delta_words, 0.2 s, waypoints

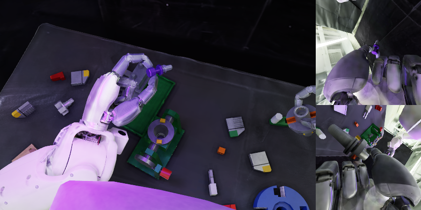R 334 573 223, -69 72 -11, -6 -21 -98, 28, tips -44 -76 199, -42 -113 200, -21 -75 99, -2 -79 92, 15 -87 82. L -11 462 270, 90 4 44, -43 -16 89, 15, tips -42 86 194, -42 110 196, -20 75 102, 0 77 96, 19 83 84. Camera 796, 0 92 40, 100 0 0

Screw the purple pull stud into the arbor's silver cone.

R left 6 up 14 away 3 tipnear 1 tipleft 3 close 28i500500500 L right 4 up 2 near 2 ccw 1 tipright 3 close 15t500500500i500500500r500500500
